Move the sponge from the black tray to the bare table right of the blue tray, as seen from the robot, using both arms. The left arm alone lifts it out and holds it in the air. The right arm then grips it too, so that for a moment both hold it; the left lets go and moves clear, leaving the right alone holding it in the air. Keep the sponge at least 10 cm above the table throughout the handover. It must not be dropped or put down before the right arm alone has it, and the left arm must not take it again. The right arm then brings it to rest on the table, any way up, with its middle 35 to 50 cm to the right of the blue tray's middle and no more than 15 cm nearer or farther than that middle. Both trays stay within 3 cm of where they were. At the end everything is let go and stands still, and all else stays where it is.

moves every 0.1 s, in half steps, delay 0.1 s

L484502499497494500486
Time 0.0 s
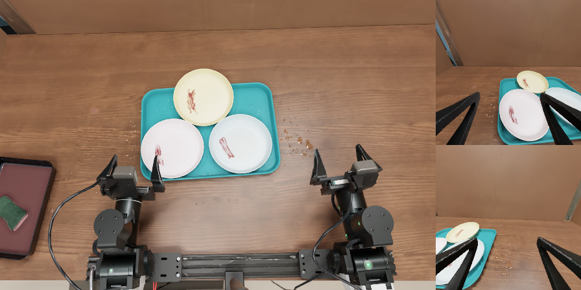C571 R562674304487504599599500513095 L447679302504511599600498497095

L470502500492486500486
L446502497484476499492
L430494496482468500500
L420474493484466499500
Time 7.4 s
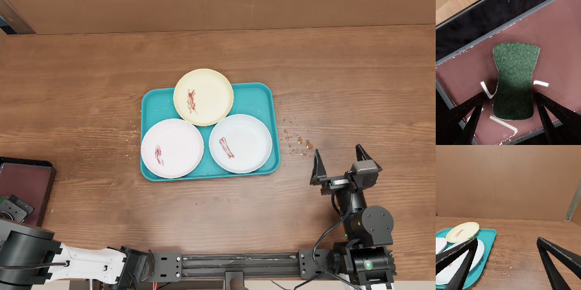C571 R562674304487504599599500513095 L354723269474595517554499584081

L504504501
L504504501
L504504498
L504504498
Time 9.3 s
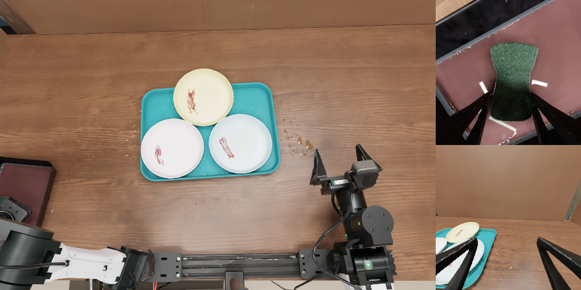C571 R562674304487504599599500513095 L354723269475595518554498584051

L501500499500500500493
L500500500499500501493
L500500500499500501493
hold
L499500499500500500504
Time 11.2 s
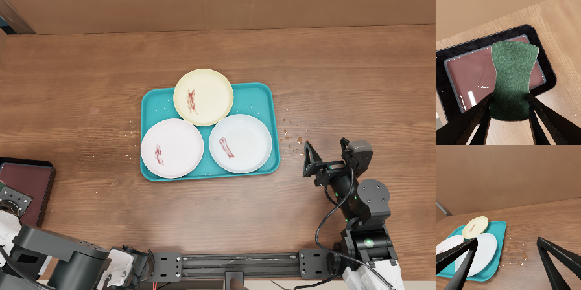C571 R556678311475524594595526519095 L366700279459583538546483587050

R453474525485484538500 L557440557558498507500
R452472526486484539500 L564444558558502504500
R453470525488486537500 L570446560555506499500
R454472524488486535500 L574448561551512495500
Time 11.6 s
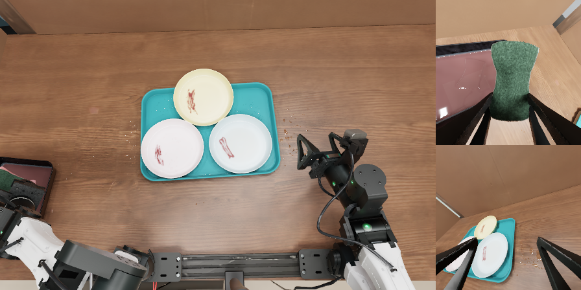C571 R551679314465529589588543520095 L375694287454567558547463580050

R461470519492488530500 L562452554544512494500
R464468519493490529500 L563456552539514492500
R461470519492488530500 L569458552536518490500
R463470520491488527500 L569458552535518488500
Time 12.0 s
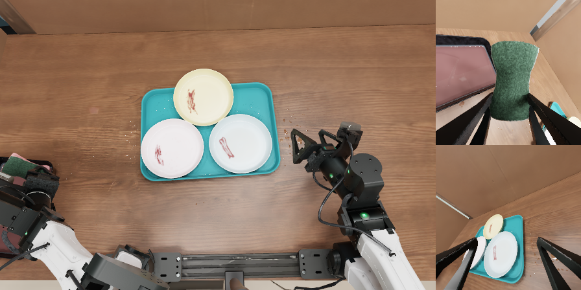C571 R547678317458531585581555520095 L386690296461556573550447568050

R461472519490488529500 L570458550535520486500
R460472520490488529500 L575460551532522483500
R461468519493490526500 L570464545529522483500
R460470520491490527500 L572464546527524482500
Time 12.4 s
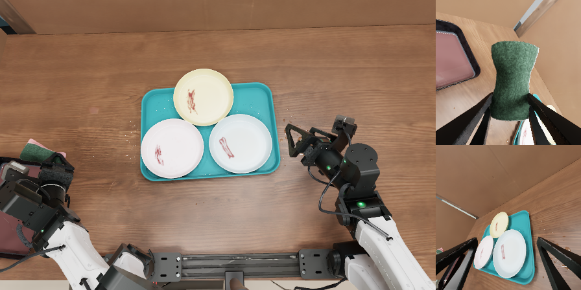C571 R543679319451533581573566517095 L397686304473548584551434554050

R459472522490488529500 L576466544527526479500
R463472520490490526500 L570468539523526480500
R460474520489488527500 L573470539520526478500
R457472521490488529500 L579468541520530475500
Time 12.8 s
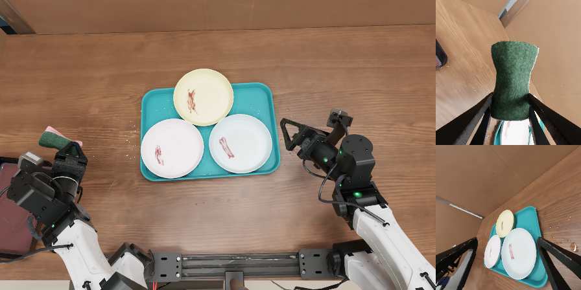C571 R539679322445533577564575514095 L407684310488541590550424541050

R461474519490488526500 L568472535516526477500
R460476518487488526500 L570478533511528473500
R457474521487486529500 L575480536510530471500
R460474518491488525500 L564478531510526477500
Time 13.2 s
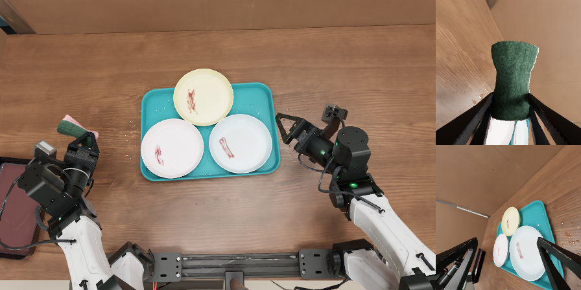C571 R535679325439531572555583510095 L419682316507537593544415530050

R458478516487488526500 L565474529510526474500
R454476518486486528500 L572474533507530471500
R461476519488488522500 L562476527506526476500
R458478519487488523500 L564470528504528474500
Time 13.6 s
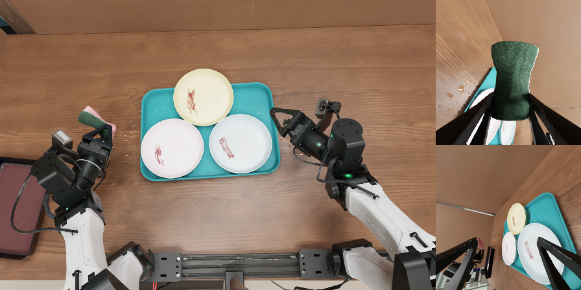C571 R530679327432530567545589505095 L430683321524534591535409525050

R456476519484486526500 L570462533506530473500
R460478518487488523500 L557460530506526478500
R457478515486486525500 L560454532507528477500
R453478517484486526500 L567450536506530476500
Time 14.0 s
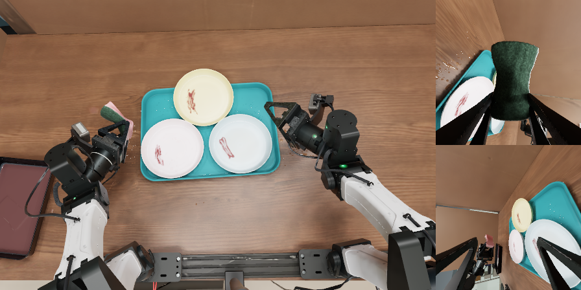C571 R527678330428528563536593500095 L439683323538532587526406523050

R460480515488486522500 L555454531506528478500
R460482515486486522500 L560456530503528479500
R456482516483484525500 L569456531503532476500
R460480515487486520500 L559456527505528480500
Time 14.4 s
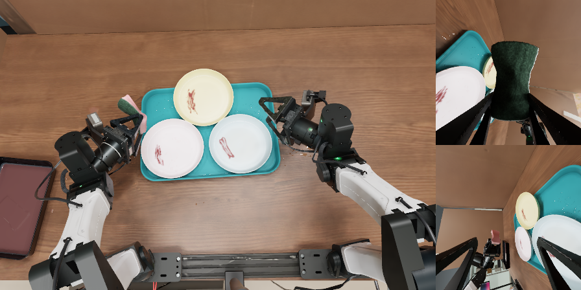C571 R522678332421525557525596493095 L451682328555528579516404523050

R457484512484484521500 L561458522500528479500
R453482514483484522500 L569456525497532476500
R457482515485486519500 L559456524502528480500
R457484512484484521500 L565458521500530479500
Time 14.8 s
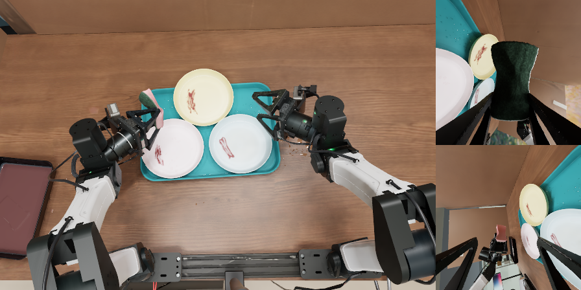C571 R517678335416522550517597485095 L462681330569524569508404526050

R454484515483482522500 L573460518496532478500
R458486513485484519500 L563462517498528482500
R457488509483482519500 L562460513498530482500
R457486509484482518500 L560460511498530482500
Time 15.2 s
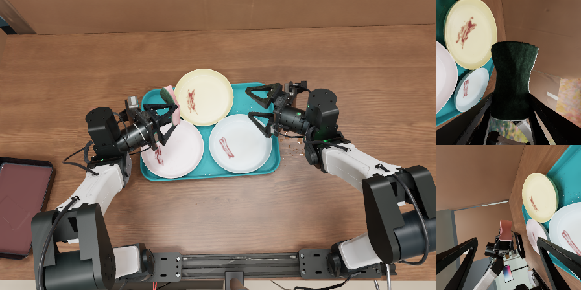C571 R512678337412518544509597478095 L472681332579521557502405531050

R458486511484482518500 L563460511498530482500
R468488506488486513500 L541462508501522487500
R472488504489488512500 L534464507502518489500
R472488504492488509500 L531464507504518490500
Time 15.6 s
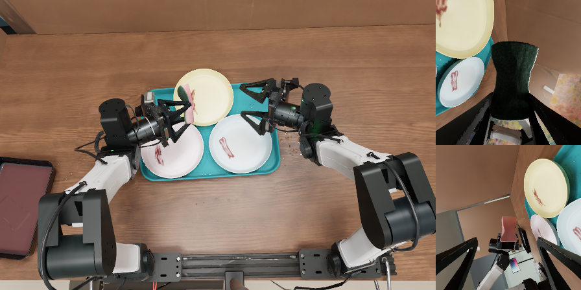C571 R509678338409516538504596471095 L480680332586518548499407536050

R471488506492488509500 L534466507502518491500
R473488506495488509500 L529466507502516491500
R476490505496490507500 L523466507507514493500
R476490505496490507500 L520468507507514493500
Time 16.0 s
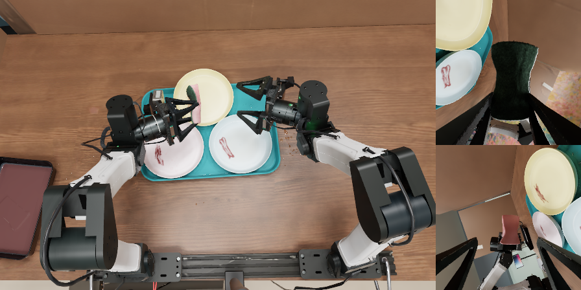C571 R507678339407514534502594467095 L485680332590516541498408539050

R476490505496490507500 L520468507505514494500
R476490505496490507500 L522466509505514494500
R478490504497492506500 L520466507507512495500
R482490502499492504500 L513470506507510495500
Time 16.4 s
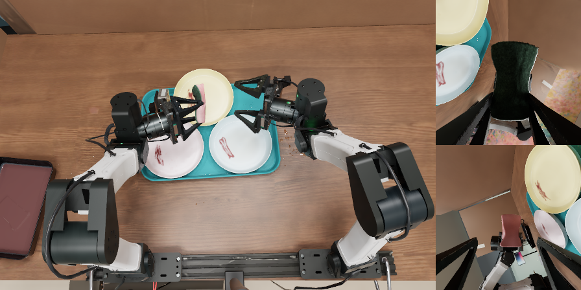C571 R505678340406513532501594465095 L488679332592514537498409540050

R485490502500494503500 L507470507507508495500
R486490504500494503500 L505470510508506497500
R486490504 L503470511510506498500
R486490504 L503470511511504497500
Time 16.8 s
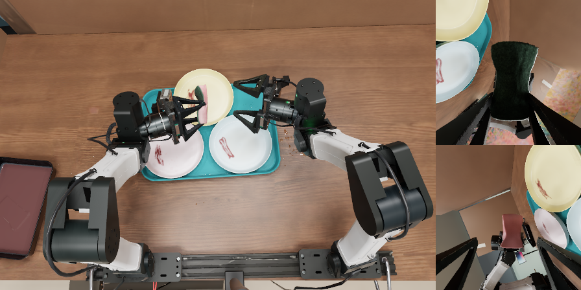C571 R505677340406512531500593464095 L488679331592514536498409542050

R490494502 L502470510511504497500
R494498500 L503478506507504498500
L501486501
L500492500
